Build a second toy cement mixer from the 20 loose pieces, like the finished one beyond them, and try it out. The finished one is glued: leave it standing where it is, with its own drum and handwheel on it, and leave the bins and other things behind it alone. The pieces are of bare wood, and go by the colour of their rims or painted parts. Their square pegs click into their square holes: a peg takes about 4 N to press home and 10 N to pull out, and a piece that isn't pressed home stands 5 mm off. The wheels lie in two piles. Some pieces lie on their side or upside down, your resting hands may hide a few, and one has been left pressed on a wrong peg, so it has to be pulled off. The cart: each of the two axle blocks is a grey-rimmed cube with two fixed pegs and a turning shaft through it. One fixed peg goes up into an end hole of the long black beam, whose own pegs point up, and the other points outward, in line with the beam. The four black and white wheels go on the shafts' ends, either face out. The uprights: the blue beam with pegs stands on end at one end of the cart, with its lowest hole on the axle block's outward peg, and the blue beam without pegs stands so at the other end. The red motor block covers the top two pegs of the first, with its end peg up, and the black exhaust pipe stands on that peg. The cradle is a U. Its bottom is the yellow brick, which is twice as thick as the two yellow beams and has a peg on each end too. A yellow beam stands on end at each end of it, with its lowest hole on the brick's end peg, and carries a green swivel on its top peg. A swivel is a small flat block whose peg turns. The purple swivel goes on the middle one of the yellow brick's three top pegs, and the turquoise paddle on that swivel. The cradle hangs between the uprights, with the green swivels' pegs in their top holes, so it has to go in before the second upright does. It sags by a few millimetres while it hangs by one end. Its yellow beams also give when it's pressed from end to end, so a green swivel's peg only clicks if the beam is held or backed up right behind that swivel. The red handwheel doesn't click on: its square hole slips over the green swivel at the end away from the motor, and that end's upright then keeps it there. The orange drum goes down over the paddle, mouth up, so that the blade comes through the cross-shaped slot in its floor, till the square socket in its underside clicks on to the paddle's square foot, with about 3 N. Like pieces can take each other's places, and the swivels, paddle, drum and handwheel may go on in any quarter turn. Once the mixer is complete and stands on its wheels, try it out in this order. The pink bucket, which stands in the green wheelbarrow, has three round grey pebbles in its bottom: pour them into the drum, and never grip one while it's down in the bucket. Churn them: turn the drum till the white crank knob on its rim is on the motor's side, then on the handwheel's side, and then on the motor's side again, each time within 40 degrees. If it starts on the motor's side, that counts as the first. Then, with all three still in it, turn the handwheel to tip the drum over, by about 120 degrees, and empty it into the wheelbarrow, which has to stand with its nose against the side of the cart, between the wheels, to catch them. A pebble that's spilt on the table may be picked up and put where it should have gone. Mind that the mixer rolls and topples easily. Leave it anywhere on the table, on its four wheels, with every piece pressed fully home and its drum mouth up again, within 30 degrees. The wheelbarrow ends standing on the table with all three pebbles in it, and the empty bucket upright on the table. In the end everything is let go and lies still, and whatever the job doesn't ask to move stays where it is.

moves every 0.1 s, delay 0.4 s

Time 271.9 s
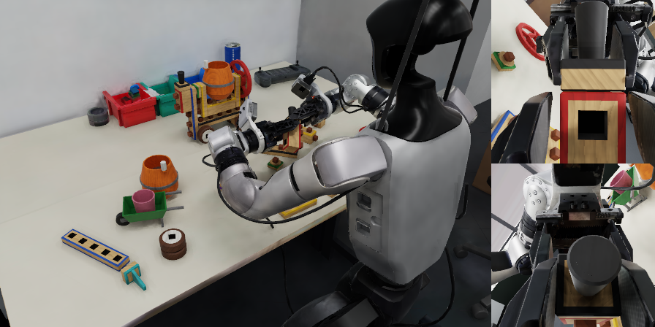C535 R521617463418504443465575556031e593615462 L526620458584501554533420450044e502618393

hold
hold
hold
hold
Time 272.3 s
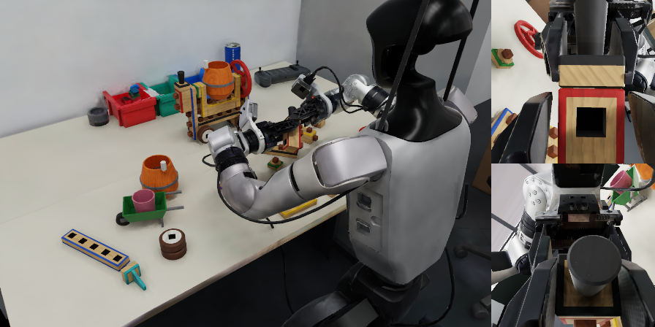C535 R521617463418504443465575556031e593615462 L526620458585501553533420450044e502618393

hold
hold
hold
L490499493
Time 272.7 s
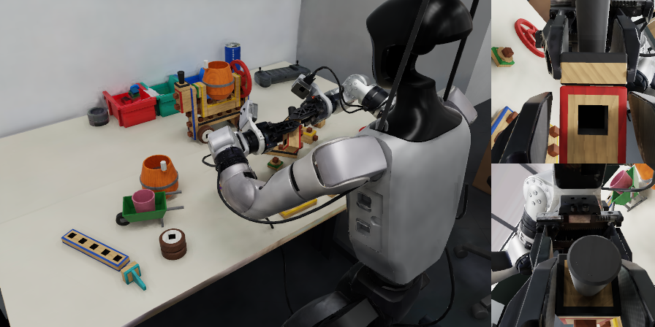C535 R521617463418504443465575556031e593615462 L526620457585502553533419450044e502618392

L480499486
R501500501 L471501483502496505500
R502500502501501500490 L469503483504493510500
R511500509505509498490 L477504489506490516500
R521501517509516497490 L486501496508489519500
R535499526513524495490 L492501501509488521500
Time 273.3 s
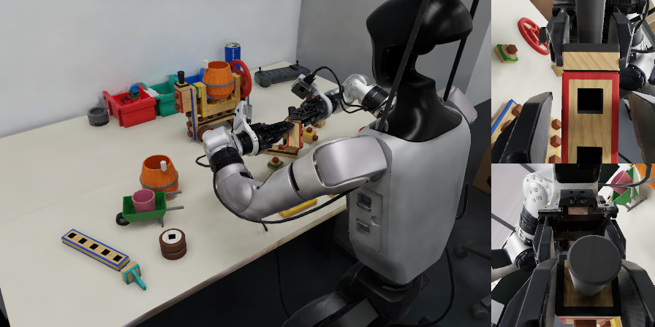C535 R521617463418504443465575556031e594616461 L520620454584503554535420451044e500617389

R541496531517528495490 L491500502509487522500
R546495535519531494490 L491500502509487522500
R547495537520533494490e545503480 L490500502509486522500
R548496538520534493490e546499478 L489501502509486522500
